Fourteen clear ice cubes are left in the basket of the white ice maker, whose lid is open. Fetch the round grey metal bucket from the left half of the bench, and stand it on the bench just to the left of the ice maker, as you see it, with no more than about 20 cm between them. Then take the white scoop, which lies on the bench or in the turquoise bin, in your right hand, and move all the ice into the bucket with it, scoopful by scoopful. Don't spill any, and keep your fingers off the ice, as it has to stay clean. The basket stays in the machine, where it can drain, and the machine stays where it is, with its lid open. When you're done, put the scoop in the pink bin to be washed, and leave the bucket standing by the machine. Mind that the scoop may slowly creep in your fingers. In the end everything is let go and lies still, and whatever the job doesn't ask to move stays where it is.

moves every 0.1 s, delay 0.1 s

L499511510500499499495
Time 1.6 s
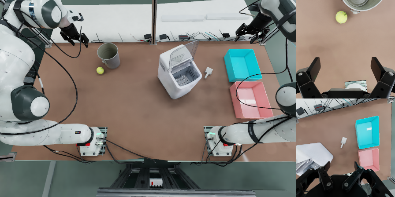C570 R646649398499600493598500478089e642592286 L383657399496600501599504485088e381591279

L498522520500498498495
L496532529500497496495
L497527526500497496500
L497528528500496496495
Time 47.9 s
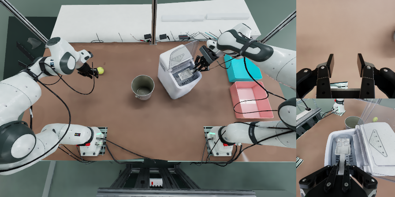C570 R580691373451585480458498591018e637590276 L395695362513599499599487501045e379589248

R500498498
R501499498
R501499498
R501499498
R501499498
R501499498
R501499498
R501499498
R501499498
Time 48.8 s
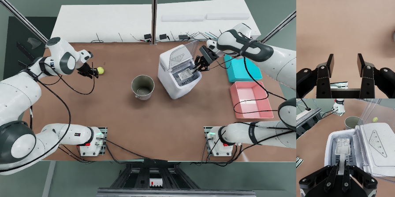C570 R580690373451585480458498591018e637590275 L395695362513599499599487501045e379589248

R501500498
R501501498
R501502498
R501502498
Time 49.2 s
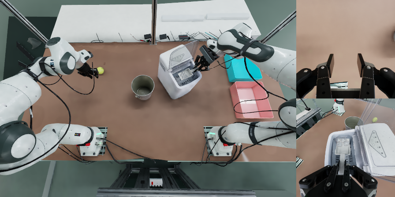C570 R580690373452585480458498591018e637589275 L395695362513599499599487501045e379589248

hold
hold
hold
hold
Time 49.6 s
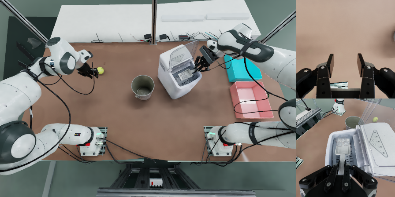C570 R580690372452585480458498591018e637589275 L395695362513599499599487501045e379589248

hold
R498497500
R498495499
R492488495498500501490
R486483491497501502490
R475481485497502503490
R465480481497503503490
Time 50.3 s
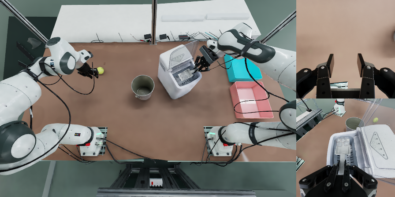C570 R579688370452585479458499591018e636589273 L395695362513599499599487501045e379589248

R467484483498503504490
R463488479498505505490
R460493477498508506490
R464496480498508505490
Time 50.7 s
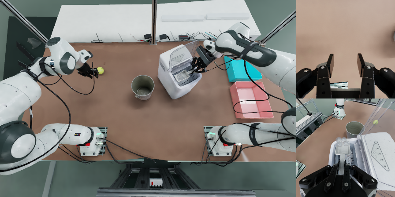C570 R571684365451584478460501592018e636589269 L395695362513599499599487501045e379589248

R460498482499510504490
R456499484500512504490
R461499489500512504490
R459499488501512504490
